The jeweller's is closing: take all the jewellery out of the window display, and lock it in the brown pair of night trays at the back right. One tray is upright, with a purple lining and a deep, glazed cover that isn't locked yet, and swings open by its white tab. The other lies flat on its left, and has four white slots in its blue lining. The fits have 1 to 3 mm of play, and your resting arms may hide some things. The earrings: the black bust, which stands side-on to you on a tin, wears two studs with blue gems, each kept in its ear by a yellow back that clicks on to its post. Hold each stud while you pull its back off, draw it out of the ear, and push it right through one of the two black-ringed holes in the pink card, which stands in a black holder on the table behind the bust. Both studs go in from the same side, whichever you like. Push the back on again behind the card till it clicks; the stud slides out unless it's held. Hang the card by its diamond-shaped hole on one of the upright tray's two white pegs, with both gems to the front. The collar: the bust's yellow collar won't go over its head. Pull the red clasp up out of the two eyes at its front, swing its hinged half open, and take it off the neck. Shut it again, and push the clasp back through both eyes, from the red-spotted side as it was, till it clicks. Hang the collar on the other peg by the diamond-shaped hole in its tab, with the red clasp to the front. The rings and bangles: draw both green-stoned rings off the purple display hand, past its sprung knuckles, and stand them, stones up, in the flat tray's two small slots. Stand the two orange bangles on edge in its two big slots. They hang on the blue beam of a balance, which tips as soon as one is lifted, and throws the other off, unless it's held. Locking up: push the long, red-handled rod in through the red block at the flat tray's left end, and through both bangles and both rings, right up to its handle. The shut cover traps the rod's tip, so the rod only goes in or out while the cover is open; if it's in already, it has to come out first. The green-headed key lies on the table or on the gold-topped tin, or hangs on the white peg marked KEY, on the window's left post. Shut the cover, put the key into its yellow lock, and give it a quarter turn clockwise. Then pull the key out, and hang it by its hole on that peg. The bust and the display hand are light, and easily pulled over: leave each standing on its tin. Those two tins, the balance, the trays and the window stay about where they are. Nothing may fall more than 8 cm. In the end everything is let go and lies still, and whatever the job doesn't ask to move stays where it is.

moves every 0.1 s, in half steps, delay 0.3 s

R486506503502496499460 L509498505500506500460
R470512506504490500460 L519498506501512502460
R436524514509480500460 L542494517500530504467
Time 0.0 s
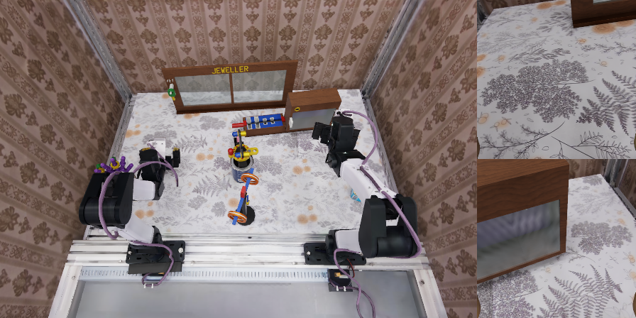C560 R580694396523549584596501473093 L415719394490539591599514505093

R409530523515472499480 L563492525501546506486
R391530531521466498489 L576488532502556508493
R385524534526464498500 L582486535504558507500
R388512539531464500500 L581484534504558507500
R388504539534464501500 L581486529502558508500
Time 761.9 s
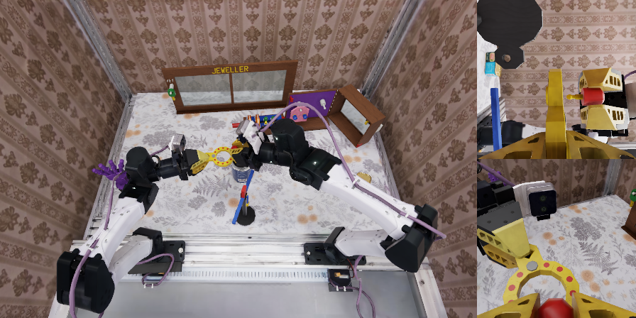C560 R488658353414535538540499592018 L472668351597500526500400501010

R503506501500504496490
R503506501500504496490
R503506501
R502504499
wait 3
R500500500501502497490
R500500500501504497490 L500500500
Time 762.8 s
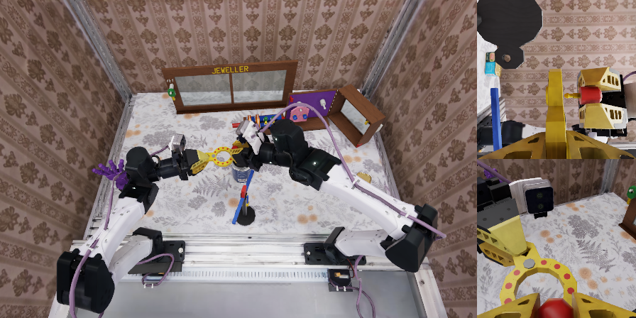C560 R488658353415536539542498591018 L472668351597500526500400501010

R500500500503508496490 L500498500
R500500500506510495490 L500496500
R501502502506514495490 L500494500
R504502505507516492490 L500492500
R505504506507518492490 L500492500
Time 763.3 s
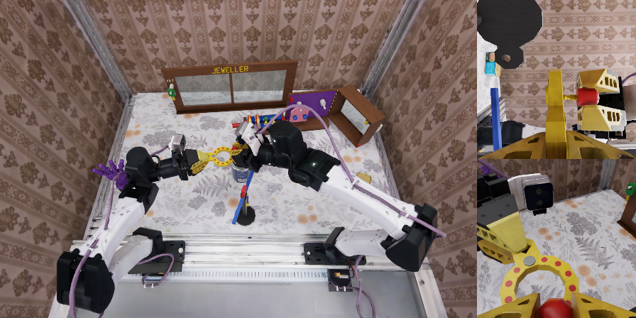C560 R488659352417537541543497590018 L472668351597500526500400501010

R506506508506520490490 L500490500501500497491
R506506508506520490490 L500488500
R508508507505520491490 L500488500
R508508507503516492490 L500488500
R508510507501514493490 L500488500
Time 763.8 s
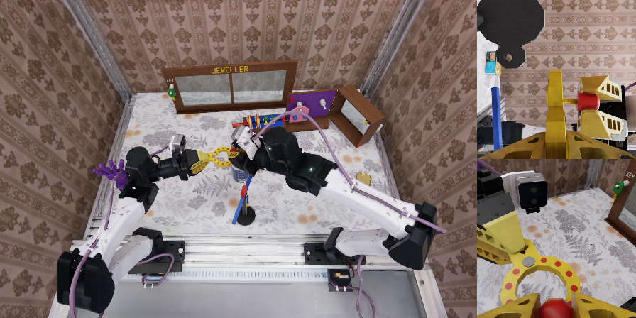C560 R487660351422539549549491586018 L472668351597500526500400502010

R508510507499510494490 L500488500
R506508508497508495490 L500488500506500499491
R506508508498506496490 L499488498506500499491
R500500500500500500490 L500500500500500500491
hold
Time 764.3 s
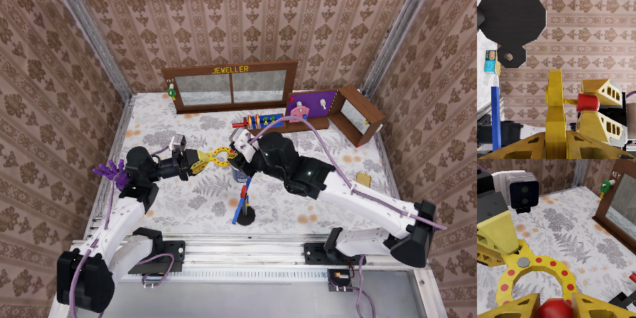C560 R488660352426539555555486583018 L472669351597501526500400504010

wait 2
R500498500502504499490 L498502501
R500494500506510499490 L494504501
R500492500508514498490 L496504500
R503490501511516499490 L497504499
R506490508509514500490 L497504499
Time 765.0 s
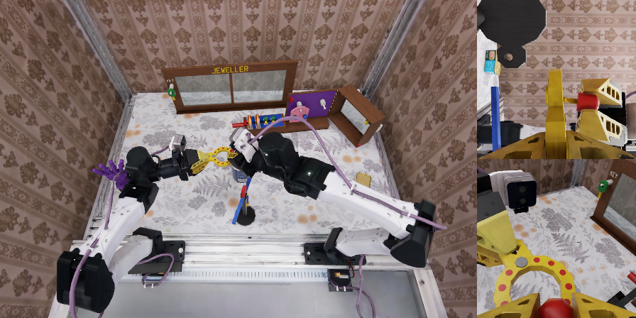C560 R488660352427539556556486582018 L472668351597500526499400504010

R505490511505512502490 L497504499
R506492513504508503490 L497506499
R504492509504506503490 L498506496
R502492508502506504490 L498506496
R502492508502504504490 L498506496
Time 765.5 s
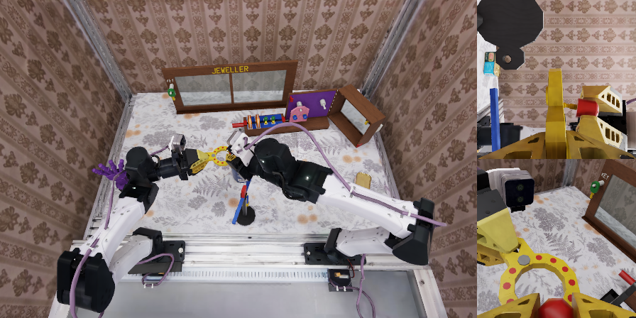C560 R487659351431538561559481578018 L472668351596500527499400503010

R501492506 L498506496
R501492506 L498506496
R501492506 L498506496
R501492506 L499506498
R501492506 L501504497
R501492506 L500504496
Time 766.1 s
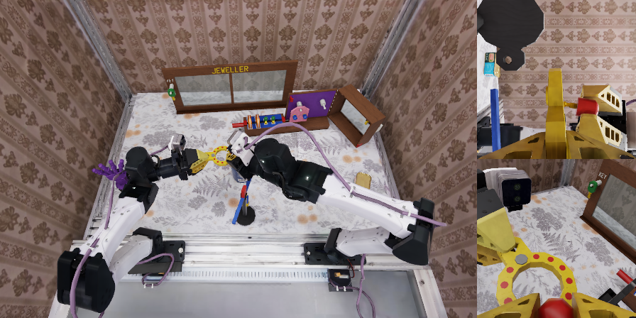C560 R488659351431538562560481578018 L471668352596500527499400503010

R501492506 L500504496
R500492504 L500504496
R500492504 L501502497
R499492503 L501502497
R499492503 L501502497
R499492503 L501502497
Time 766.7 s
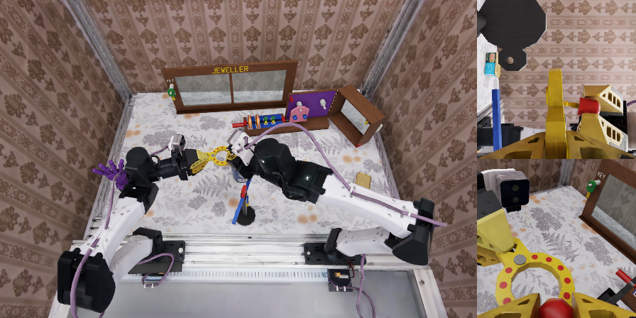C560 R488659351432538562560481578018 L471669352596500527499400503010

R499492503 L501502497
R499492503
R499492503
R499492503
R499494503
R498494501
R498496501
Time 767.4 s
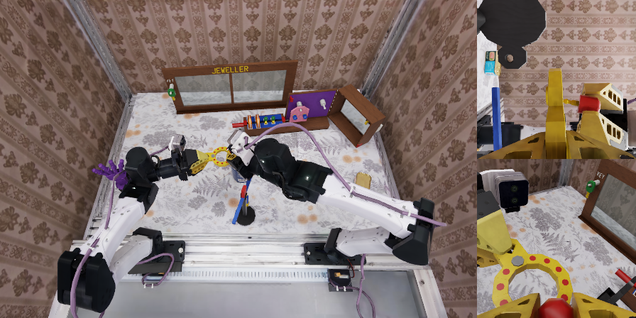C560 R488659351432538563560481577018 L471669351597500526499400503010

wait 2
R502498504
R504498507499498503490
R503498512497492504490
R502498513495486504490
R497500504494482505490
